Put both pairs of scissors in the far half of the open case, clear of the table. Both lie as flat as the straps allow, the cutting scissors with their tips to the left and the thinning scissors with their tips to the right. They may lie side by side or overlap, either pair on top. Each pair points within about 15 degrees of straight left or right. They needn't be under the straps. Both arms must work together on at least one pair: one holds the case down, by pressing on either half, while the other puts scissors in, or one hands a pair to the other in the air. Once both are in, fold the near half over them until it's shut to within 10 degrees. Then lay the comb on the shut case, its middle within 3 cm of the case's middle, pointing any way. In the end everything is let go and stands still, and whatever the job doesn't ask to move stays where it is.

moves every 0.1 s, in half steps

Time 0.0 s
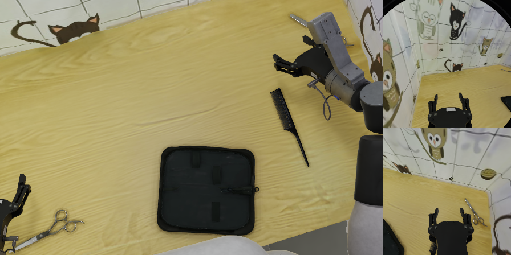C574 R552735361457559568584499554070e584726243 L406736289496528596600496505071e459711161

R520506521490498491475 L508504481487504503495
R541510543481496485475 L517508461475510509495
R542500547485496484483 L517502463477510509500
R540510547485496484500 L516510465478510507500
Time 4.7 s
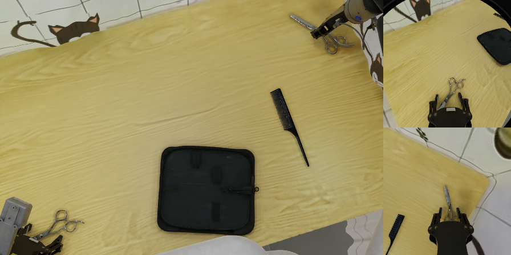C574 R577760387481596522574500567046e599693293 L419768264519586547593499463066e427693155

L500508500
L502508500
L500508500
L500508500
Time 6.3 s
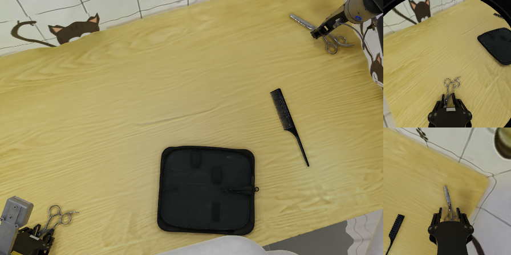C574 R577760387481596522574500567046e599693293 L419769265519585549593501462021e427694156

L500508492498498500475
L502504492498498500482
L503502495498500500488
L501502494498500500488
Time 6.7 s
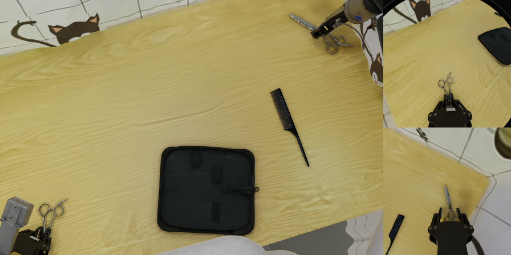C574 R577760387481596522574500567046e599693293 L419769265519585548593501462012e427694156

L501502496498500500488
L501502496
L501502496
L501488496
L501474496
L500444502
L499422504
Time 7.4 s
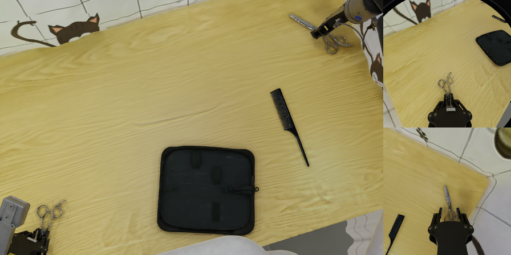C574 R577760387481596522574500567046e599693293 L420762264519586547593499463012e426692155

L499446504
L497480503
hold
L500496502
L500496502
L500496502
L500496502
L500496502
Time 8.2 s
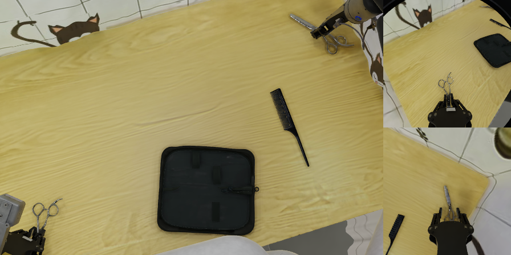C574 R577760387481596522574500567046e599693293 L419758264519586547593500463012e426691154

hold
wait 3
R500504502
R500510502
R501512502500498500500
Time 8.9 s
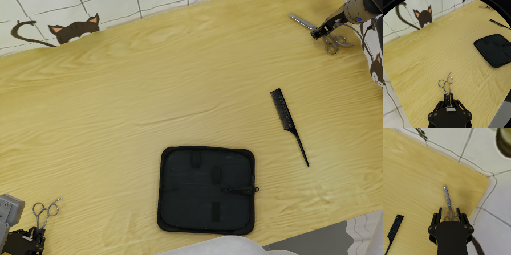C574 R577761387480596522574500567046e599693293 L419757264519586548593500463012e426691154

R500512502
R500512502
R498512501500498500500
R500512502
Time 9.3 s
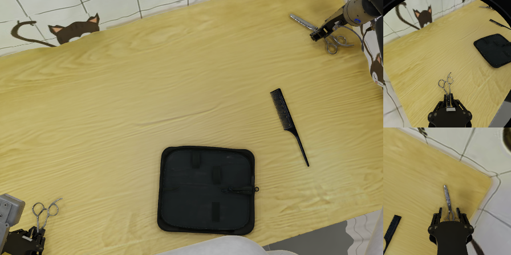C574 R578764387480596522573500568046e598693293 L419757264519586548593500463012e426691154

R500512502e501490506
R500512502e501490506
R508510502
R503510503
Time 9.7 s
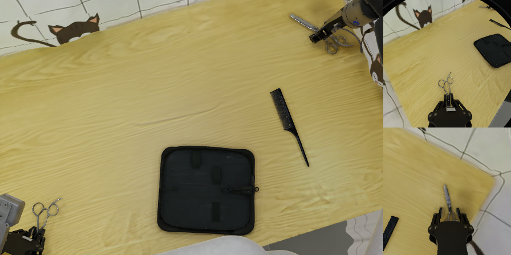C574 R578766387480596521573500568046e598692293 L419757264519586548593500463012e426691154

R500510502
R498510501
R498510501
R498510500
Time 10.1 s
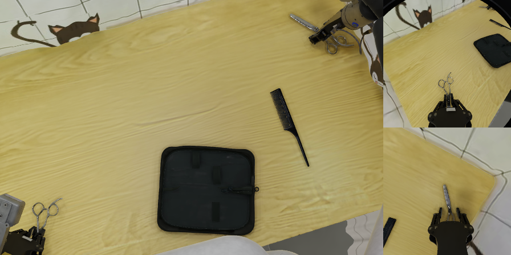C574 R578768387480596522573500568046e597693294 L419757264519586548593500463012e426691154

R498508500
R498510500
R500500500
hold
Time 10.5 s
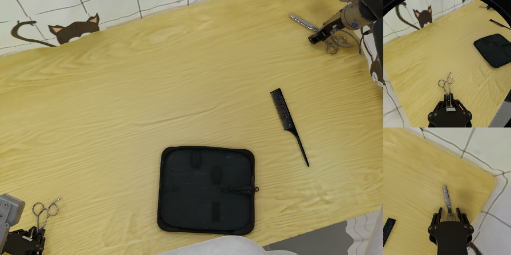C574 R578768387480595522573500568046e597693294 L419757264519586548593500463012e426691154

hold
hold
R500504500500500500489
R500506500500500500489
R500508500500500500482
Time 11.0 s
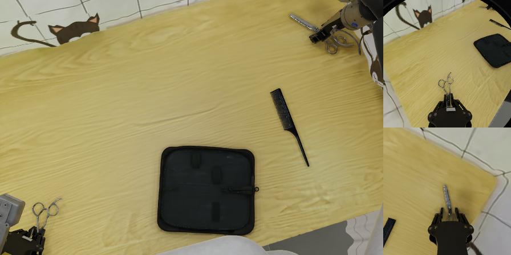C574 R577768387479595522573500568035e597693294 L419757264519586548593500463012e426691154

R502508500500500500488
R502510500500500500482
R504510499500502498487
R504508499499502498477
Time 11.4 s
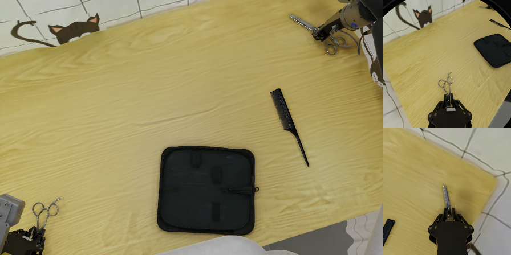C574 R577769387479595522573500568014e597693294 L419757264519586548593500463012e426691154

R502506499498500500483
R502504499500500500488
R502504499500500498488
R502504499500500498488
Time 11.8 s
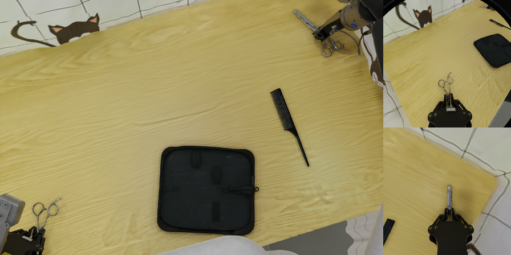C574 R577769387479595522573500569012e597693294 L419757264519586548593500463012e426691154

R502504499
R502504499
R502490499
R502476499
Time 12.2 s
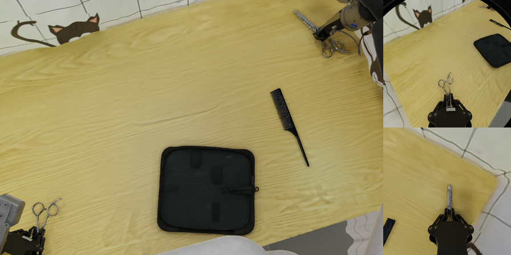C574 R577768387480595522573500568012e597693293 L419757264519586548593500463012e426691154

R502444500
R501422502
R500442508
R500476508
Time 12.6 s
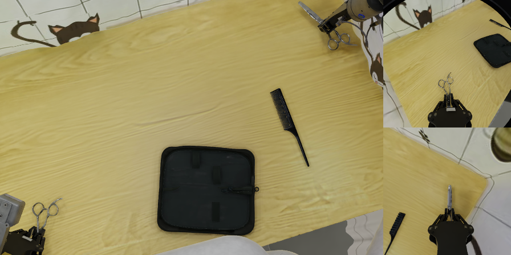C574 R578758387480595522573500568012e601690293 L419757264519586548593500463012e426691154

R500496502
R500496502
R500496502
R500496502
R500496502
R500496502
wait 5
L503500503e501504502
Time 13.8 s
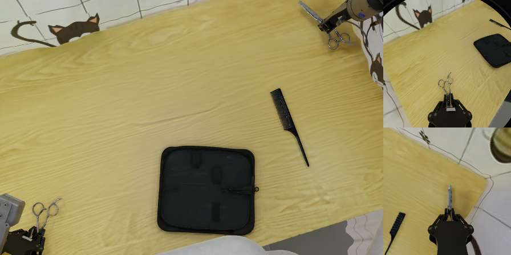C574 R578758387480595522573500568012e601690293 L419757264519586548593500463012e426691154

L514502511501500496490e501510506
L527506523504500491490e501520515
L541508534505502487490e501530521
L557508546506504485490e499540531
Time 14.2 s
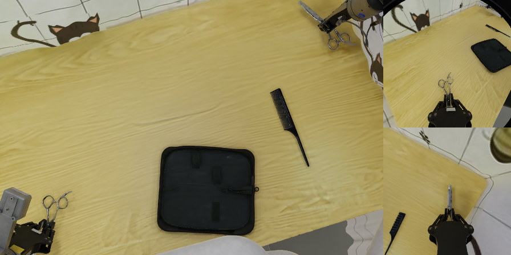C574 R578758387480595522573500568012e601690293 L426758269525583549592496461012e426695157

L571506558508506481490e499546539
L585502567509510480490e499550547
L596498572509512480490e497554557
L609490577511516480490e495554567
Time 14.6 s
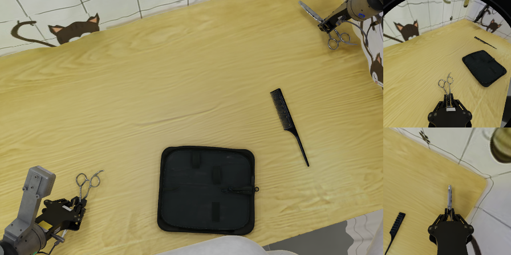C574 R578758387480595522573500568012e601690293 L443759282539576551588486454012e425705167

L619484577511520480490e492552576
L628478577508524481490e490550588
L635472573508528483490e488546596
L637468565509530488490e488538602
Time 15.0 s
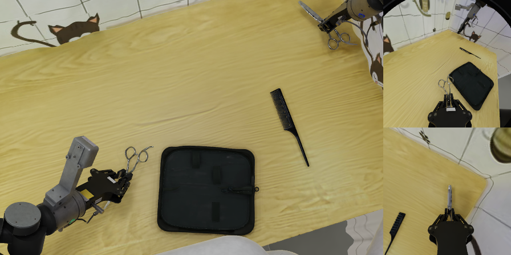C574 R578758387480595522573500568012e601690293 L469755296557568547576479439012e422714184

L638468553508534492490e487528606
L632468541507536497490e485518609
L625472529507536504490e484508613
L613480518506536508490e484498611
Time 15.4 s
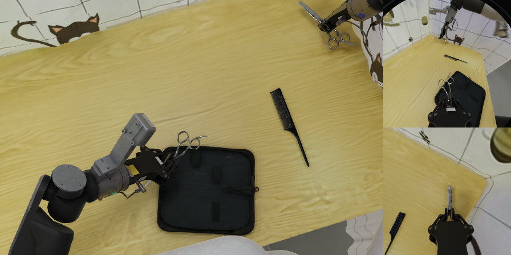C574 R578758387480595522573500568012e601690293 L494750303567565535559481421012e419717205

L599488507505538512490e485490609
L582498503507536516490e485480605
L564506497506532520490e487472598
L547514493503530523490e489468592
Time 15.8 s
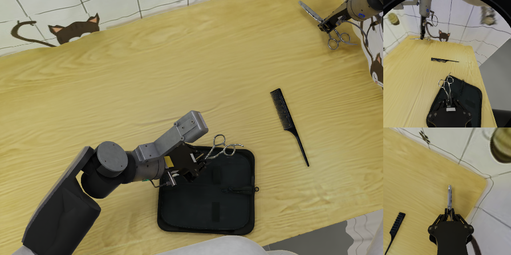C574 R578758387480595522573500568012e601690293 L509750302566572520540489409012e416713224

L530518493505526524490e490464584
L515522497505522524490e491462572
L505524497505520524490e493462564
L498522500503516521490e495466554
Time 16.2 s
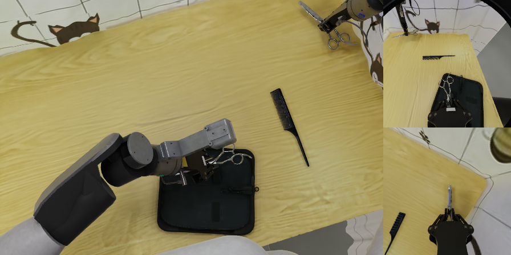C574 R578758387480595522573500568012e601690293 L512755301556582513527497404012e414706238

L494518501502512519490e496470542
L493514503503508515490e499478531
L496508501502504509490e500486518
L500504502e500494508
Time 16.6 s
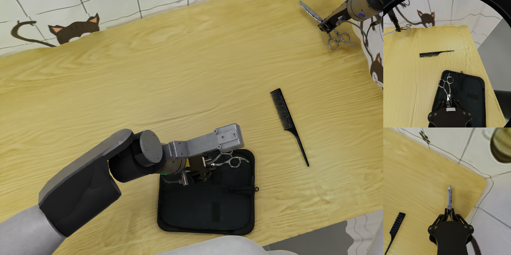C574 R578758387480595522573500568012e601690293 L511757301550586512523500403012e414702243

hold
hold
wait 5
L500506500
L499512498
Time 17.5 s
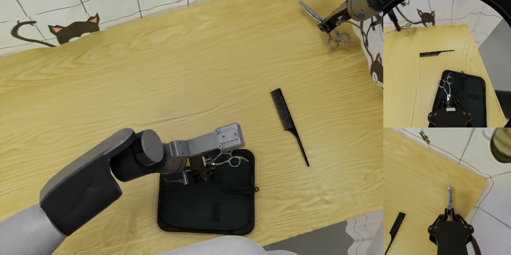C574 R578758387480595522573500568012e601690293 L511758301549586512523500403012e414702243

L500512498500502500490
L501514496
L500514498
L500512498
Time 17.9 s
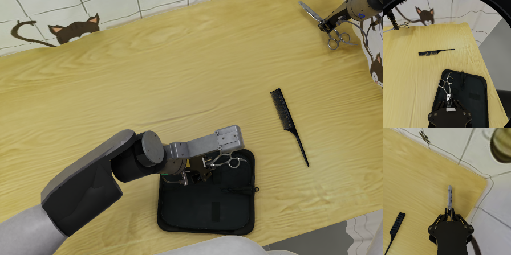C574 R578758387480595522573500568012e601690293 L511760301549586512522500402012e414702243

L500512498500502498490
L500514498
L499514498
L497516497
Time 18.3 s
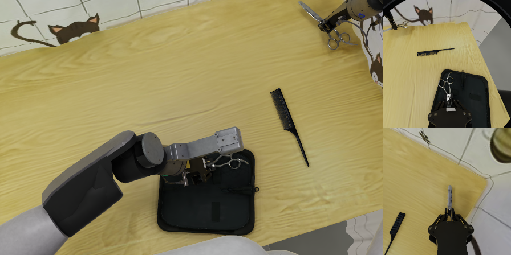C574 R578758387480595522573500568012e601690293 L511762301550586512521501402012e414703243

L499516498
L499514498e497494503
L499510498e497494505
L496508499
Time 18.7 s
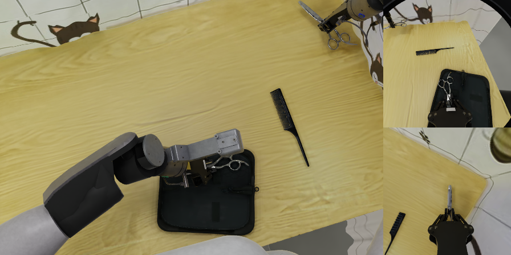C574 R578758387480595522573500568012e601690293 L511764301550586511521501402012e414703243

L496510501
L498510500
L499510498
L499510498
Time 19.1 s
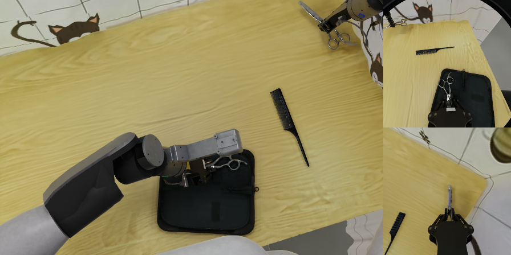C574 R578758387480595522573500568012e601690293 L511765301550586512521501402012e414703243

L500500500
hold
hold
hold
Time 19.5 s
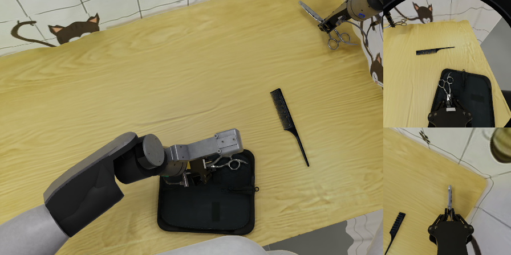C574 R578758387480595522573500568012e601690293 L511765301550586512521501402012e414703243

L500500500500500500514
L500500500500500500512
L500500500500500500510
hold
